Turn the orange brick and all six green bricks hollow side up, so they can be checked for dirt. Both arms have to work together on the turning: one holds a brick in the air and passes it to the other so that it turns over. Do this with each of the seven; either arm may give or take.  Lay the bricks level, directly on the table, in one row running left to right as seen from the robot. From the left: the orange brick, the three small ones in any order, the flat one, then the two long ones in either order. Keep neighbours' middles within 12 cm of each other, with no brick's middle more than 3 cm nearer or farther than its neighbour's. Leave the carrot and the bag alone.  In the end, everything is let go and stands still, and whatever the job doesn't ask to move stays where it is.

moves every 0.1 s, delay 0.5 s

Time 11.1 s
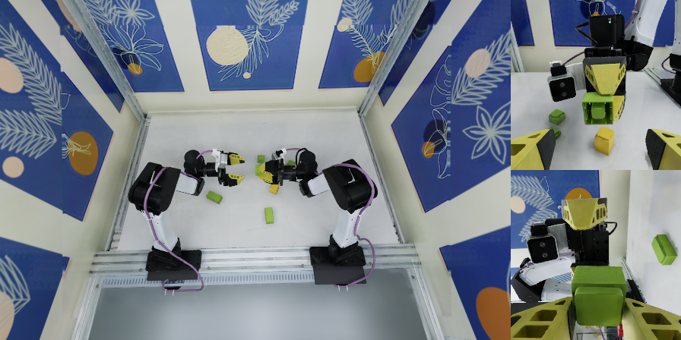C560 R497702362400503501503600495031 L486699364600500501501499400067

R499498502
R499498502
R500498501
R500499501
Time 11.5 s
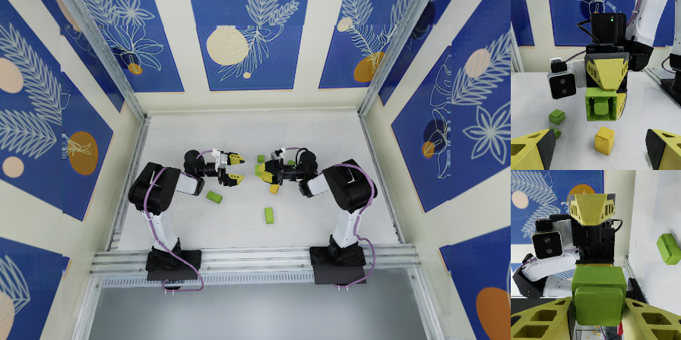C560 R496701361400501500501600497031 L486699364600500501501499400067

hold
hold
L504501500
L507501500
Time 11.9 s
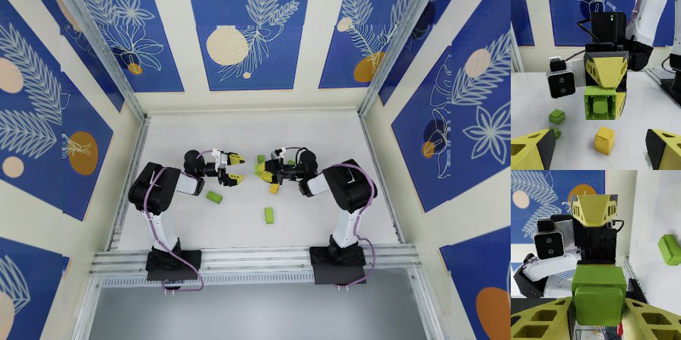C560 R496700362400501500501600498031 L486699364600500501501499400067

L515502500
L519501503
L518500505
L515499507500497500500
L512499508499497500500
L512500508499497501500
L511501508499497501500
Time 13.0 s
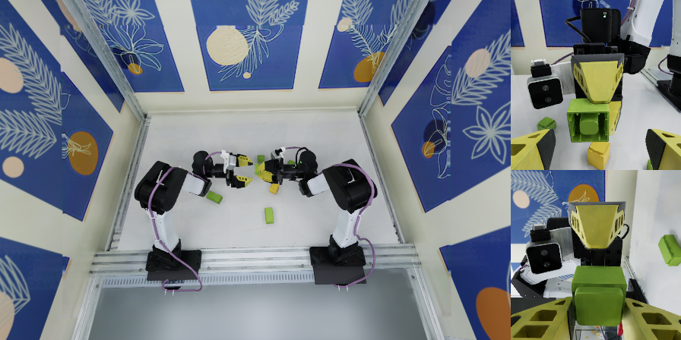C560 R496700362400501500501600498031 L495700362600500497497499400067

L507502507
L505502507
L502502507499497501500
L501502507499498501500
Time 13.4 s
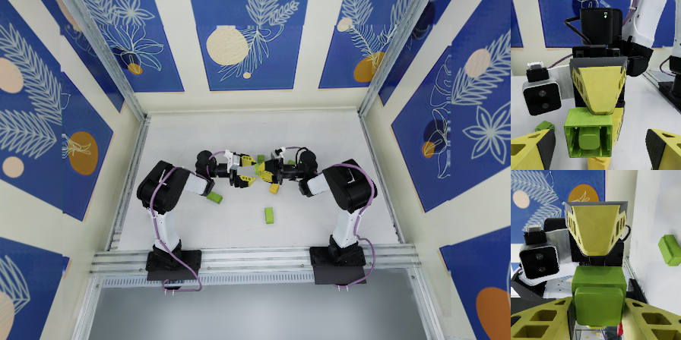C560 R496700362400501500501600498031 L498700362600500497497498400067

L501502506
L501502506
L500502504
L500502503
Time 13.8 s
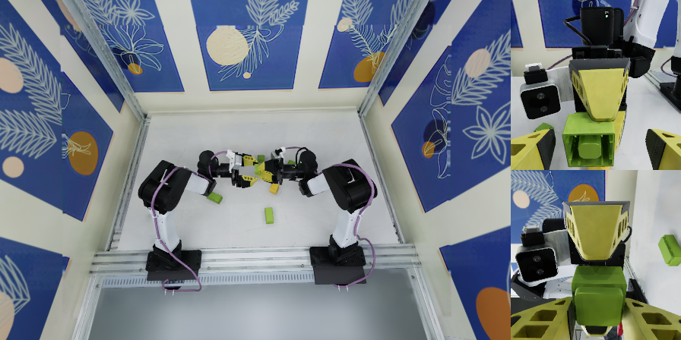C560 R496700362400501500501600498031 L499700362600500497497498400067

L500501502
hold
hold
hold
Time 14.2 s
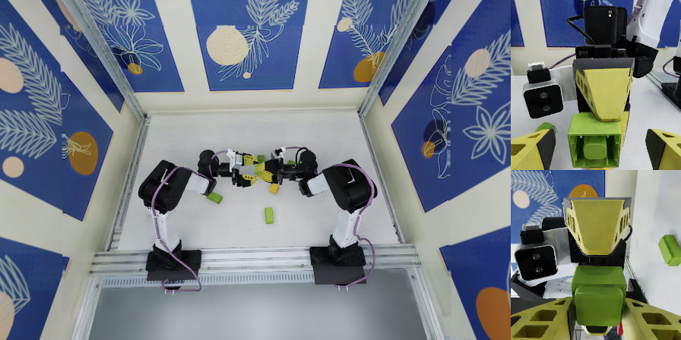C560 R496700362400501500501600498031 L500700363600500498498498400067

hold
L499499500500500500460
L499500500500500500460
L499499500500500500460
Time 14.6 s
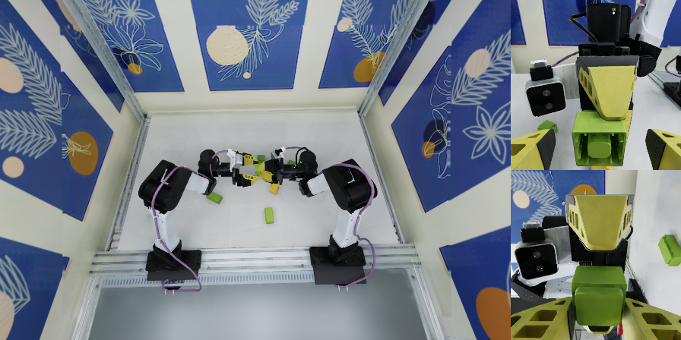C560 R496700362400501500501600498031 L500701364600501499499497400067

L499499500500500500470
L499499500500500500471
L500500499500500500471
L500500499500500500471
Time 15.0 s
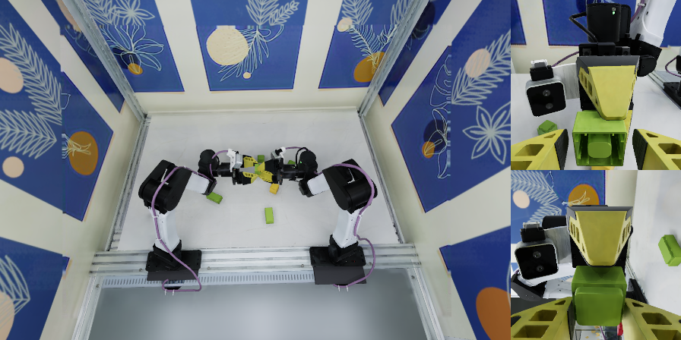C560 R496700362400501500501600498031 L500701364600501499499497400039

hold
hold
hold
hold
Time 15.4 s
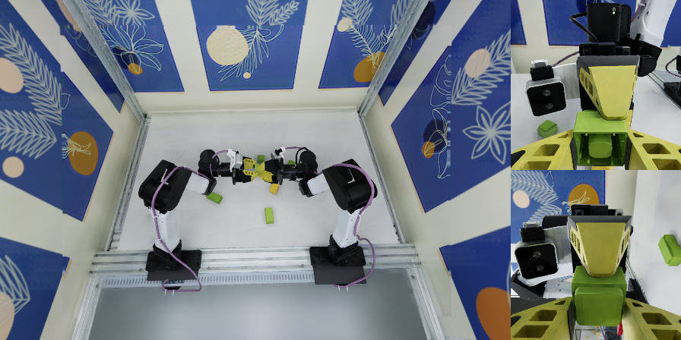C560 R496700362400501500501600498031 L500701364600501499499497400031

R500500500500500500524
R500500500500500500524
R500500500500500500521
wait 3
R502500500 L498500500
R504500500 L496500500
R511502500499501497500 L485501500500500503490
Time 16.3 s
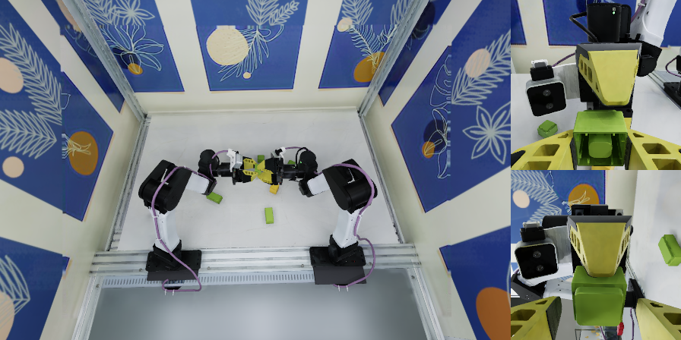C560 R496700362400501500501600498053 L500701364600501499499497400031

R516503499499501494500 L475503499500500506490
R519507498498502487500 L463507499500500512490
R518514496496502482500 L457507495501502516490
R511518494495500484500 L469507490500505513490
R509525495493502481500 L470512488498506516490
R510532496490504477500 L467516488496507519490
R512531496490505474500 L459514488496506522490
R512527495492505472500 L454513487497505524490
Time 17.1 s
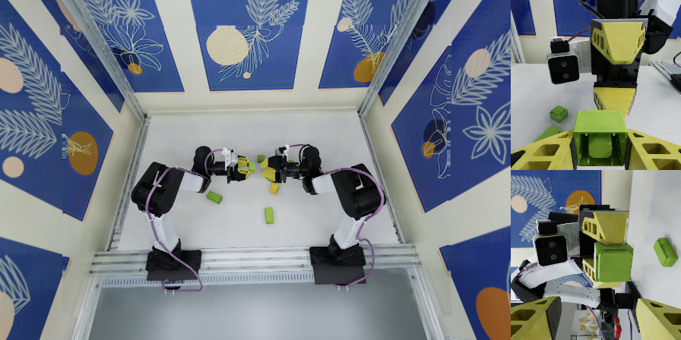C560 R499698363400504503504600498053 L494702366600507503504497400031

R513529493492505471500 L451516483496504527490
R513531491491505470500 L451518481495504527490
R513530489490505470500 L452519480494504527490
R514528490491505470500 L453519482494504526490
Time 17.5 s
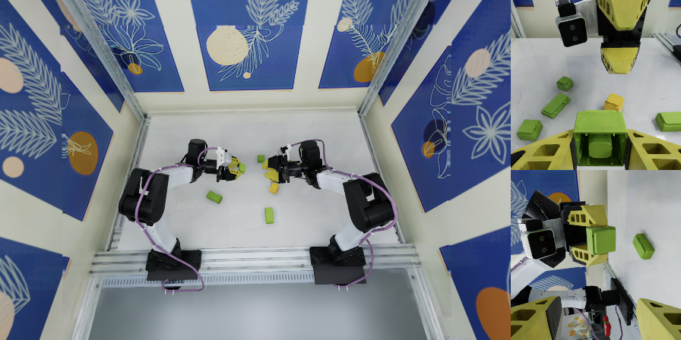C560 R502700363403523504523597494053 L482706368596527503504499400031

R515526491491505470500 L454518485494503526490
R516525492492505470500 L454518488494502526490
R517526492491505469500 L454518489494502526490
R517529492490505469500 L453518491494501526490
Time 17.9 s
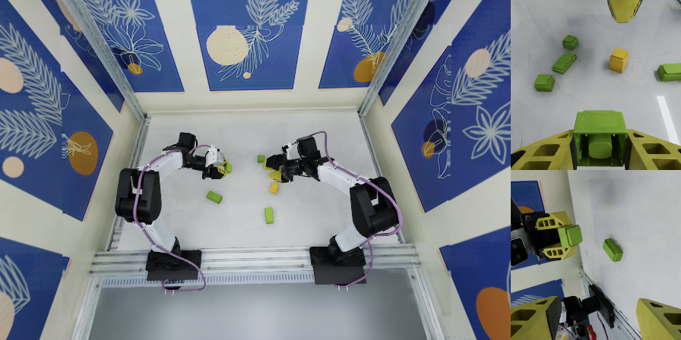C560 R504705364412547508546588487053 L468710369586551504503503400031

R518533492489506468500 L452518492494500526490
R520535491488507468500 L452519492494500526490
R521534490488508468500 L452518493494500525490
R521531491488508468500 L452517493494500525490
